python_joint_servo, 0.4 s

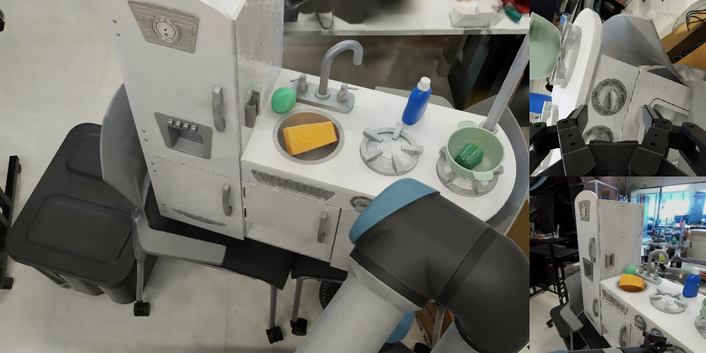R joints -218 -30 122 -244 -80 63, 598 -235 59, 80 -39 -46, -54 -14 -83, 62. Camera -8 61 1138, 57 3 -82, 6 -100 0
arm.servo_j([-3.799, -0.527, 2.127, -4.256, -1.389, 1.105])
arm.gripper.move(0.062)

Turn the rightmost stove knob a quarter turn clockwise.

arm.servo_j([-3.805, -0.562, 2.185, -4.283, -1.389, 1.092])
arm.gripper.move(0.085)
